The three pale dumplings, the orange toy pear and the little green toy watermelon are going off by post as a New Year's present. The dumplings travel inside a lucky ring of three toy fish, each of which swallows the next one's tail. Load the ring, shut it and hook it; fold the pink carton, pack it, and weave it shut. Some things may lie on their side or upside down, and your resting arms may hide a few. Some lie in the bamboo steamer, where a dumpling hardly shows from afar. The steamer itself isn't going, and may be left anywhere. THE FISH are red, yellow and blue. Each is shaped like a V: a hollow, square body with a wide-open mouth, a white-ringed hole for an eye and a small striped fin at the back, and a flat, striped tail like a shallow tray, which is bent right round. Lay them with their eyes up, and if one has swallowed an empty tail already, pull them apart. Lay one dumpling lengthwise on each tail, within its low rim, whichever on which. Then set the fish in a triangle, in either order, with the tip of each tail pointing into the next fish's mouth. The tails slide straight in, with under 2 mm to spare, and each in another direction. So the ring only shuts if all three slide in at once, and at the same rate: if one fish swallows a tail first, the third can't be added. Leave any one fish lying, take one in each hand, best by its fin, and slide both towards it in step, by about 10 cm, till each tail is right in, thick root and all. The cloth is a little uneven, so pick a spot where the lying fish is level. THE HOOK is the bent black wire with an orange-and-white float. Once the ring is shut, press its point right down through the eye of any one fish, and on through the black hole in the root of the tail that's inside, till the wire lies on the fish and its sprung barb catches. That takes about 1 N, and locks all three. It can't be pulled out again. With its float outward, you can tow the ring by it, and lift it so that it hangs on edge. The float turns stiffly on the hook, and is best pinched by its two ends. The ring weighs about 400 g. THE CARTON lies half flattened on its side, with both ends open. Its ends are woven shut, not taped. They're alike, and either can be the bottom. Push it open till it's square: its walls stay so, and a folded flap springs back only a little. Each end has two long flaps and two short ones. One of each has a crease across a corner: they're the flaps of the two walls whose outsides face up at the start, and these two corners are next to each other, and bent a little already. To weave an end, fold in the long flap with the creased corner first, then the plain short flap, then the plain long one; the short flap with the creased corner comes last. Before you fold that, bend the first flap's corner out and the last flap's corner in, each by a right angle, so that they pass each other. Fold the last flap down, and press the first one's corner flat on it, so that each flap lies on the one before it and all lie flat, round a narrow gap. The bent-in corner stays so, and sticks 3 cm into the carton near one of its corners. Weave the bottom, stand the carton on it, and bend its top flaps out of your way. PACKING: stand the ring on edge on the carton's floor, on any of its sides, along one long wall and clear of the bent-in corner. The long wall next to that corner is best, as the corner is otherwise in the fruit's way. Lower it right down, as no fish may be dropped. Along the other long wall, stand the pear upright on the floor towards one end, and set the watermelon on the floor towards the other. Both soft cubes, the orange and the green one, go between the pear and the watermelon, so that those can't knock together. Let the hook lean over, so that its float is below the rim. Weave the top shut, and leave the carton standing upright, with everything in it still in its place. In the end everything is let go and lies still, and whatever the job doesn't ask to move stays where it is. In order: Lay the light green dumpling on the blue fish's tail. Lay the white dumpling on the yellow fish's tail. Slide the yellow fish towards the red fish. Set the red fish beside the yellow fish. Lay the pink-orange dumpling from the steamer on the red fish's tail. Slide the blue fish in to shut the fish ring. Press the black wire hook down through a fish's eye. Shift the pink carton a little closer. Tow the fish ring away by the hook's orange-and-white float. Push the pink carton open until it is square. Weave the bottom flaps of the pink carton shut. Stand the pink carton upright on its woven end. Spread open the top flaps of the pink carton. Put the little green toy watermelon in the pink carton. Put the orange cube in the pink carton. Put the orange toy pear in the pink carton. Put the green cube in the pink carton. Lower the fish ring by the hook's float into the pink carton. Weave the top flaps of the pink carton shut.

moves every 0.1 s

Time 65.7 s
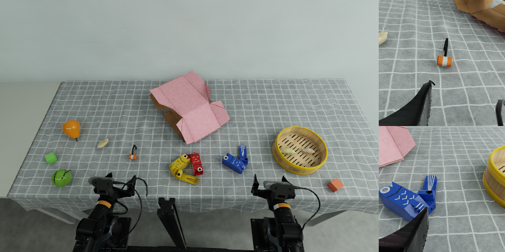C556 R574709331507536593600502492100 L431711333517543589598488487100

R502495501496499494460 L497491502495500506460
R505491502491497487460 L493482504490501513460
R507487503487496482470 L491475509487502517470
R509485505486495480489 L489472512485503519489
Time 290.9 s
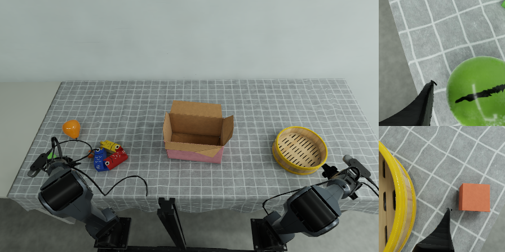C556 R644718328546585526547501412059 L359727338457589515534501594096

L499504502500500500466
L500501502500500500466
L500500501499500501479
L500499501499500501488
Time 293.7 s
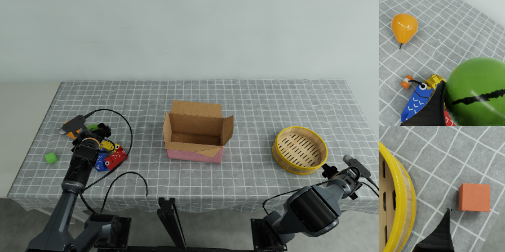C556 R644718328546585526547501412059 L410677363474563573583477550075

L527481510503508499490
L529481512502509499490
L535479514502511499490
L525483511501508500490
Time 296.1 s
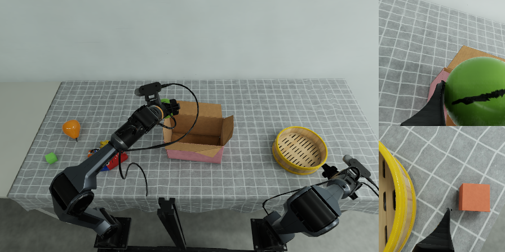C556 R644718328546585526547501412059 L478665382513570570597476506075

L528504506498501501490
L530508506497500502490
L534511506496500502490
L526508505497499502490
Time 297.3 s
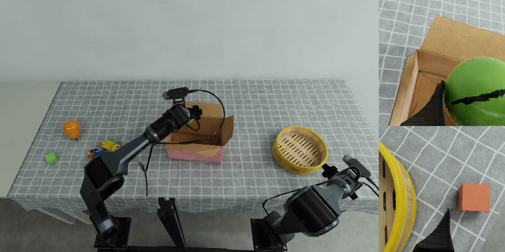C556 R644718328546585526547501412059 L494679383506580560599486508075

L502502501499498502490
L502502501499498502490
hold
L500497500
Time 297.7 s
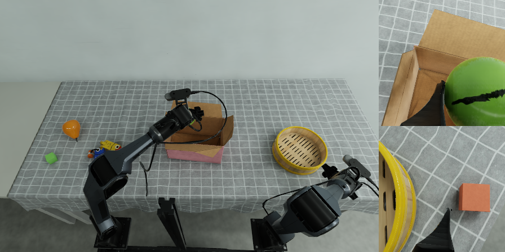C556 R644718328546585526547501412059 L495681384504581559599489509075

L499495500
L499494500
L499495500
L499495500
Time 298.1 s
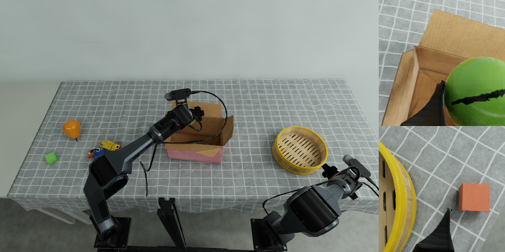C556 R644718328546585526547501412059 L495681383504581559599489509075

L499495500
L499496501
L499497501
L499497501
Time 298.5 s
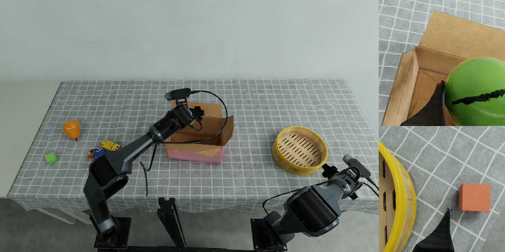C556 R644718328546585526547501412059 L495680383504581559599488509075

L499498501
L499498501
L499498501
L499498501
L499498501
L499498501
L499498500
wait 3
L499513501498500502490
L499527501496500503490
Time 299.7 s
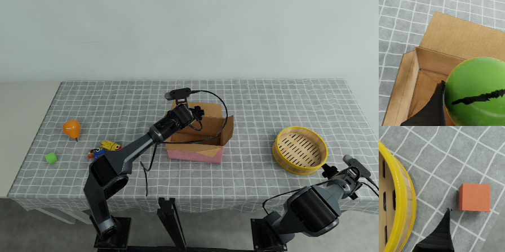C556 R644718328546585526547501412059 L495681383503581559599489510075

L499539502494500505490
L500546503493500505490
L500547503492500505490
L499546503492500504490
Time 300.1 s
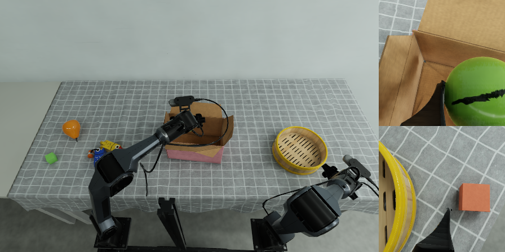C556 R644718328546585526547501412059 L495694383497585553599497510075

L499545503492500504490
L499545503493500503490
L499542503495500502490
L498539504496500501490
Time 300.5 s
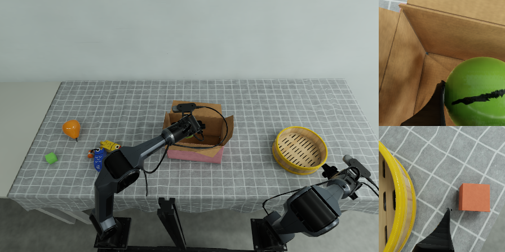C556 R644718328546585526547501412059 L495707384493588547600502510075

R508512503500501500500 L497534505
R515521506500502500500 L497529505
R517525507500503499500 L497524505
R514523506 L497521505
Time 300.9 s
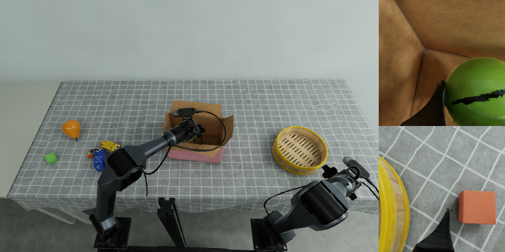C556 R648725329547585524546500411059 L495715385493589546599502510075

R510519504 L496518505
R506517504 L496517504
R504512503 L496513504
R503508502 L496513504
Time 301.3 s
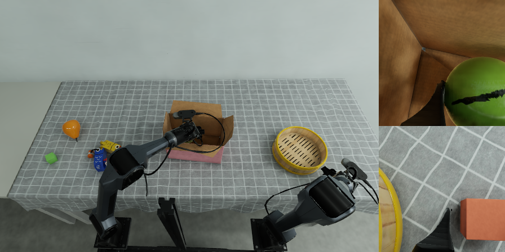C556 R650731330547585524545500411059 L495719386494589546600502510075

R502506502 L496512503
R502506501 L496513503
R501504500500500501468 L496513503
R501502500500500500468 L495513504
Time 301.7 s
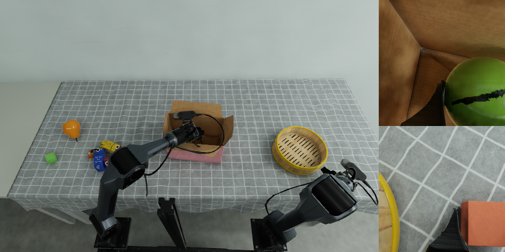C556 R650732330547585524546500411041 L494722386494589546600502510075

R500500500500500500480 L495513504
R500499501501501500492 L495510503
R500499501501501500492 L496508502
R500500501501501500492 L497505501
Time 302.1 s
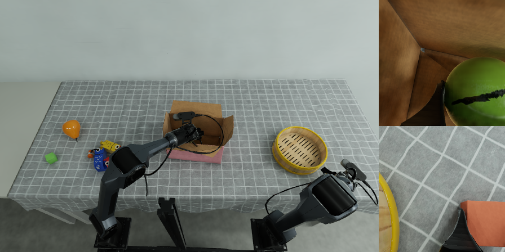C556 R650732330547585524545500411035 L494724387494588546600502510075

L497505501
L496504501
L496504501
L497504501
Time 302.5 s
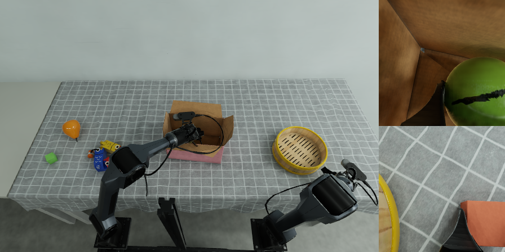C556 R650732330548584524545500411035 L494724387494588546600502510075

L496504501
L496504501
L497504501
L497504501
L497504501
L496504501
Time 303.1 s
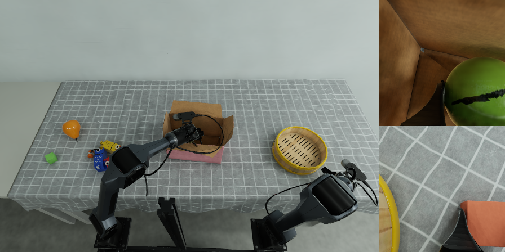C556 R650732330548584524545501410035 L494724387494589546600502510075

L496504501500500500514
L497504501500500500508
L497504500
L496504500
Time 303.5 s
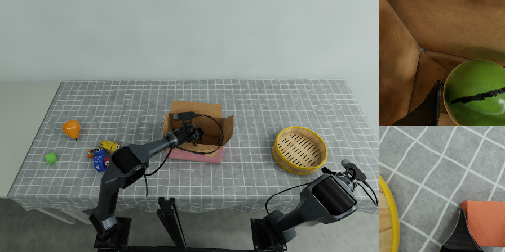C556 R650732330548584524545501410035 L494724387493588546600502510082

L496504501
L496503501
L496503501
L497503501
L497503500
L497496498
L498488497
L498478495
L500467493
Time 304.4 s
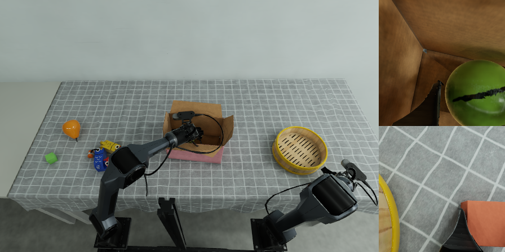C556 R650732330548584524545501410035 L493722387493588546599503510082

R497476502502498496490 L502458491
R493453505505497491490 L503454490
R485437508507495488490 L502448490502500497500
R477434511508493488490 L501444491505500495500
